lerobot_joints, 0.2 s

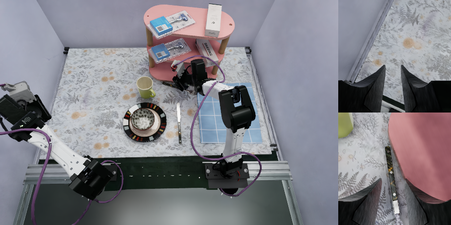R joints 18 113 69 8 -31 -31, 462 -79 68, 50 70 -50, 85 -49 17, 35. L joints 53 53 62 -50 22 16, 195 469 234, 72 33 -61, 43 -90 3, 24. Camera -186 -13 970, 46 -3 -89, -2 -100 2
{"right_j1.pos": 17.8, "right_j2.pos": 112.9, "right_j3.pos": 68.8, "right_j4.pos": 8.1, "right_j5.pos": -31.3, "right_j6.pos": -31.3, "right_grip.pos": 39, "left_j1.pos": 52.5, "left_j2.pos": 52.8, "left_j3.pos": 61.9, "left_j4.pos": -49.8, "left_j5.pos": 22.1, "left_j6.pos": 16.2, "left_grip.pos": 26}

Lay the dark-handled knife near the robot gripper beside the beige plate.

{"right_j1.pos": 17.3, "right_j2.pos": 114.2, "right_j3.pos": 68.3, "right_j4.pos": 8.4, "right_j5.pos": -31.2, "right_j6.pos": -30.3, "right_grip.pos": 39, "left_j1.pos": 52.4, "left_j2.pos": 53.1, "left_j3.pos": 62.1, "left_j4.pos": -47.5, "left_j5.pos": 21.3, "left_j6.pos": 16.1, "left_grip.pos": 26}
